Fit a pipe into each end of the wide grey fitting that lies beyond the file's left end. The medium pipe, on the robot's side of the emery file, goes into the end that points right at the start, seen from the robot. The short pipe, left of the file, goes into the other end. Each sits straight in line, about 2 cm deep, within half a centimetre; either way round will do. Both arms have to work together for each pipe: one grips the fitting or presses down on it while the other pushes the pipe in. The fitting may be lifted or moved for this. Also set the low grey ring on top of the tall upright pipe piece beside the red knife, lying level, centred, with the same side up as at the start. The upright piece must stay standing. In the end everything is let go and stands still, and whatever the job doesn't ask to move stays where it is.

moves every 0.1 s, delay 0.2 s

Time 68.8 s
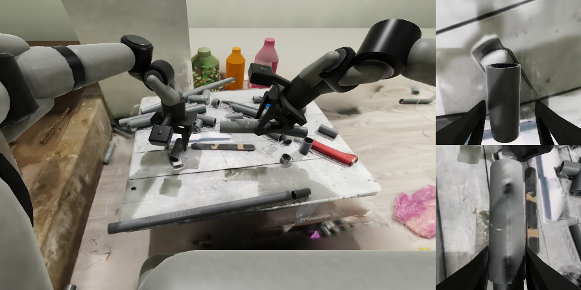C547 R520583339439579500501501600032e610530276 L471609348495598483401498516047e437531295

L503500501
L503500501
L503500501
hold
hold
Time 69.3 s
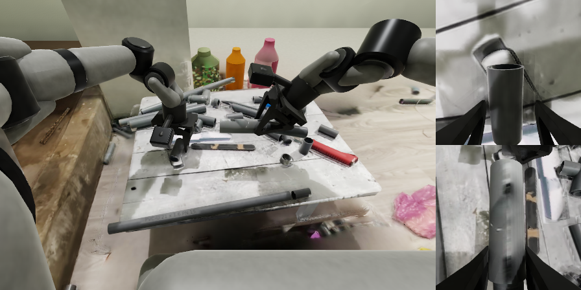C547 R520583339439579500501501600032e610530276 L472611348496599483401498516047e437532295

hold
hold
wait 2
L500500501500499500460
L500500501500499500460
L500500500500500499467
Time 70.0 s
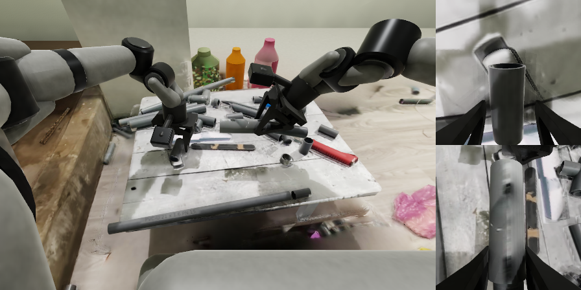C547 R520583339439579500501501600032e610530276 L472611348496599484401499515040e437532294

L500500500500500500476
L499500499500500500476
L499500499500500500476
L496486500
L493472500
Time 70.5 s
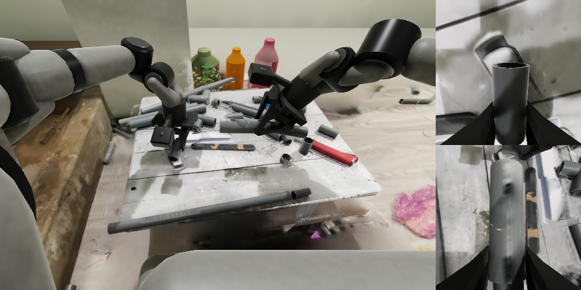C547 R520583339439579500501501600032e610530276 L472611348497599484401499514026e437531294

L491470500501493497490
L488477499502486494490
L489490494502483492490
L492495493502483491490
L495497494501483490490
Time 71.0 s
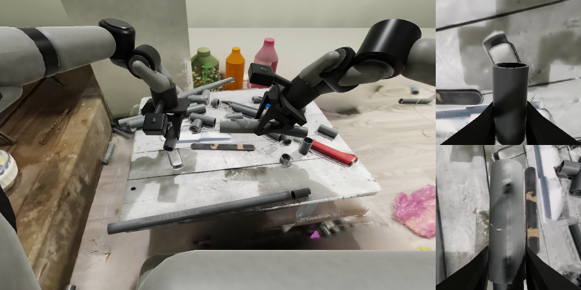C547 R520583339439579500501501600032e610530276 L470600348504599486400504505026e434525290

L494499493501483490490
L495501493501484491490
L495500493501484491490
R499501500 L496500494501483490490
R498501500e498495500 L495501493501483490490
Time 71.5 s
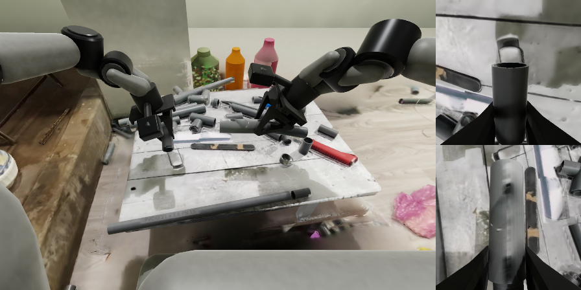C547 R520583339439579500501501600032e610530276 L467598346523597493405521478026e424522279

R495502499e497496502 L495501493501483491490
R493501500 L496501494502483491490
R491502500 L497500495502483490490
R490504498 L496501494501483490490
R489506497 L495502494501483490490
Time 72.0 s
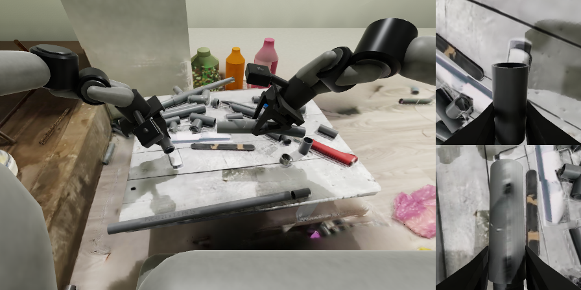C547 R519583339439579500500500600032e609529277 L466598343540591508422539451026e418518267

R486505497 L496501494502483490490
R485506496 L496501494502483491490
R484507495 L496500494501484491490
R484509495 L496500494501484490490
R483509495 L496501495502483490490
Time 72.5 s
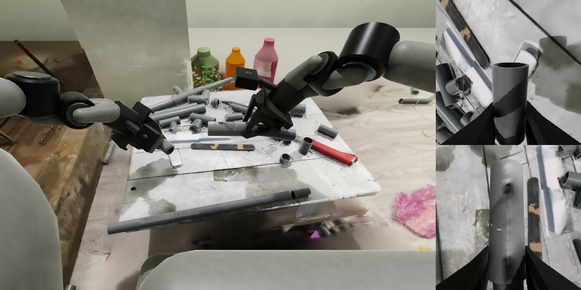C547 R513585338439580500501500600032e607532281 L464598341550583524447552433026e415516258

R483510495 L496502494501483490490
R484511495 L496501494501483490490
R486513495499500499490 L496500495502483491490
R487512497 L496501494501483491490
R488512498 L496501494501483490490
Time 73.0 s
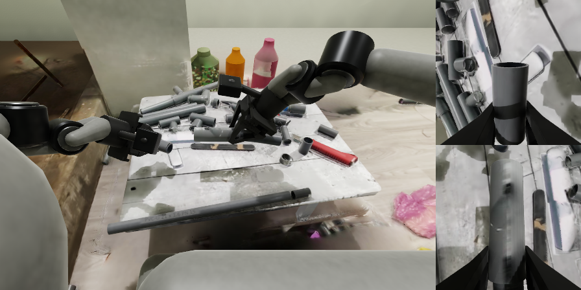C547 R506587336439579500500499600032e604535285 L463598340554573541474561425026e414514251

R489512499 L495501495502483490490
R491512498 L496502494502483491490
R491510498 L496501494501483491490
R493509499 L497501494501484490490
R494508499 L495501495502484490490
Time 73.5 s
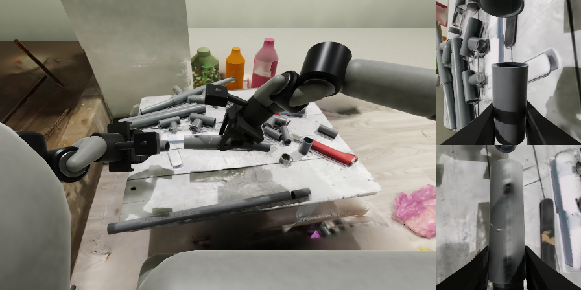C547 R500592335440580499499500600032e600539288 L461598338550562561510566425026e414514245

R497507500 L502502496500490495490
R499506500 L507501497499496501490
R500505501 L510499499
R500505501 L507498499
R500505501 L507499500500501501490
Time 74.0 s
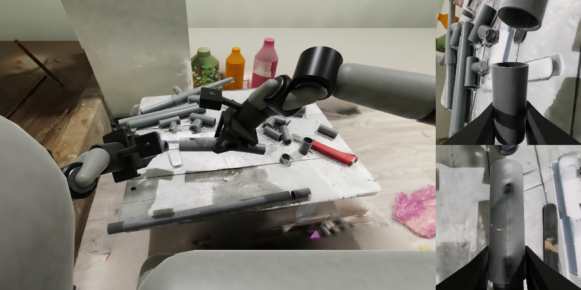C547 R497593334439580499499500600032e599540290 L460598336543557570528565429026e414514243

R501505500 L509499500500501502490
R501503500 L510499499
L510500498500501501490
L507500499
L506499500
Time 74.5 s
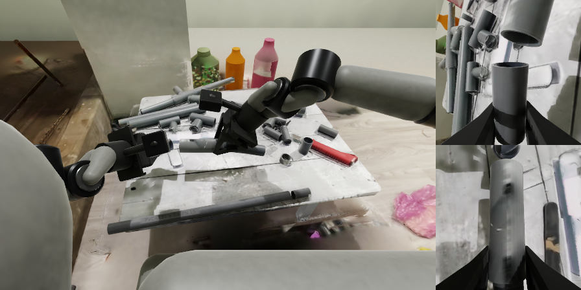C547 R497594334440580500500500600032e599541290 L463597336542558570527566429026e414514243

L504499500
L503500500
L503500500
L502500499
L501500499
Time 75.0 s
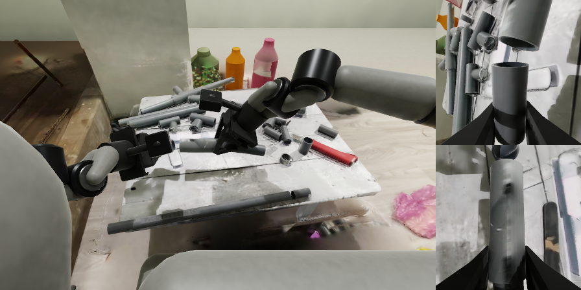C547 R497594334440580500500500600032e599541290 L464597336541558570526566430026e414514244

hold
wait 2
L505498501500500503490
L511497501500500505490
L515497501500500504490
L512499500
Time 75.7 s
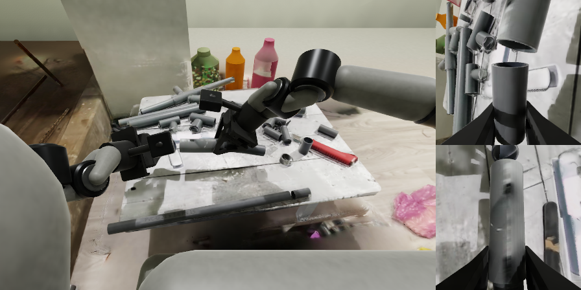C547 R498594334440580500500500600032e599541290 L465597336539559570525567430026e414514244

L506502500500500501490
L506503500
L505504499500501502490
L505505499
L505503499499501504490
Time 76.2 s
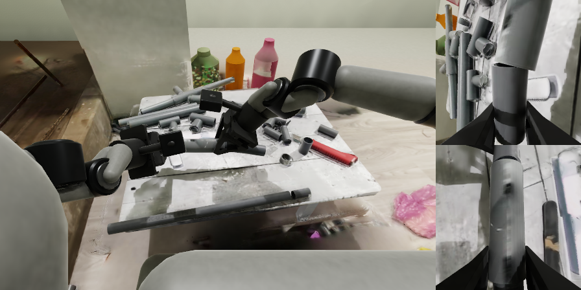C547 R498594335440580500500500600032e599541290 L468597336536561571522568430026e414514246

L504501499499501507490
L503498499499501511490
L503497499499501513490
L505496500499501510490
L506497500499501508490
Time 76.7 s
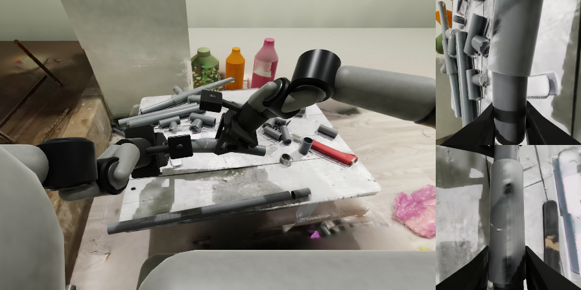C547 R498595334440580500500500600032e599541290 L469597336528565571513570430026e415514247

L507499499499500505490
L509499499e505496508
L506500500e504495506
L502498502
hold
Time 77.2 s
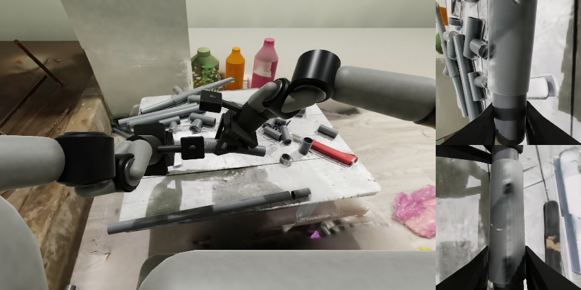C547 R498595334440580499500501600032e599541290 L472595336522568570506571430026e416513250

hold
L499500502
L499500502
hold
L500500501500500500524
L500501500500500500524
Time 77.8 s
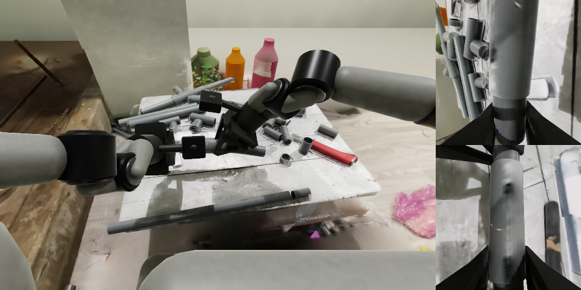C547 R498595334440580499500501600032e599541290 L472595336522568570506571430026e416513250

L500501500500500500522
hold
hold
hold
hold
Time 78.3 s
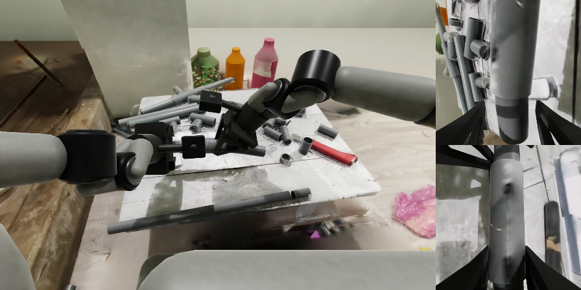C547 R498595334440580499500501600032e599541290 L472595336522568570506571430048e416513251

L487498495
L474495491
L462488490
L462482491
L467479492
R500504500 L468479492
R500508500 L469477492
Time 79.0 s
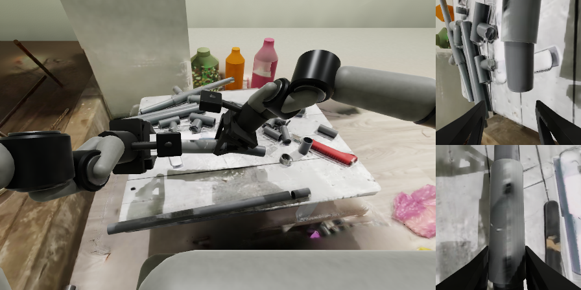C547 R498595334440580499500501600032e599541290 L461589333523567570506571430048e417509235

R500511500 L470475493
R499514499 L472477495
R499516498 L476479497
R499515498 L481484496
R499510499 L488490497
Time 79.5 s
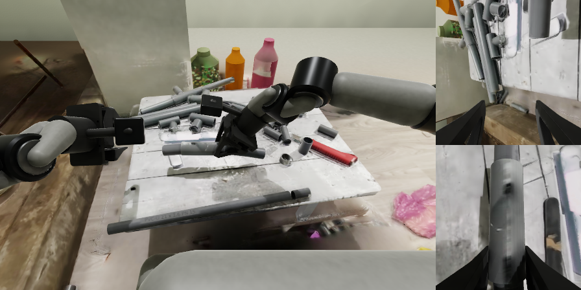C547 R498598335440580500500500600032e599543290 L449579329523568570507571430048e421506219

R499510500 L494496498
R498511499 L497499499
R499510498
R499508498
R499508499 L498500499
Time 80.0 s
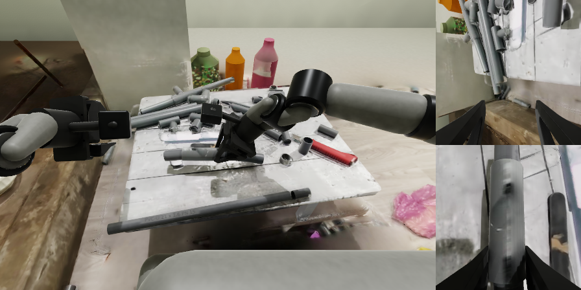C547 R498603335440580500500500600032e598545290 L445576329522567570506571430048e422506215

R499510499
R499510498
R499508499
R499507498
R499507498 Le500505498
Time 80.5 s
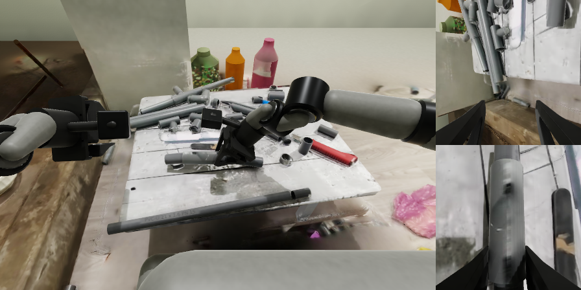C547 R498606335440580500500500600032e598547290 L445576328522568570506571430048e422507215

R499507498 Le500505498
R499505499 L502500501
R499503499 L503500501
R499502499 L502503499
R499502499 L502502499
